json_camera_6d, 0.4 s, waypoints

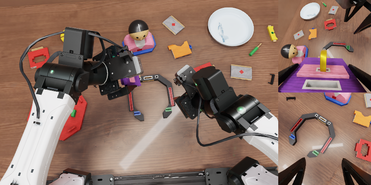R 136 6 723, -33 -17 93, 77 -62 16, 59. L -29 -56 647, 65 -9 75, 24 97 -9, 80. Camera 850, -2 -33 -94
{"right": {"position": [0.136, 0.006, 0.723], "rotation": [-0.547, -0.767, -0.336, 0.769, -0.618, 0.160], "gripper": 0.059}, "left": {"position": [-0.029, -0.056, 0.647], "rotation": [0.717, -0.244, -0.653, 0.244, 0.965, -0.094], "gripper": 0.080}}

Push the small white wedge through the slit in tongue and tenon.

{"right": {"position": [0.130, 0.028, 0.776], "rotation": [-0.599, -0.722, -0.347, 0.781, -0.621, -0.056], "gripper": 0.060}, "left": {"position": [-0.037, -0.058, 0.655], "rotation": [0.700, -0.451, -0.554, 0.404, 0.890, -0.214], "gripper": 0.040}}
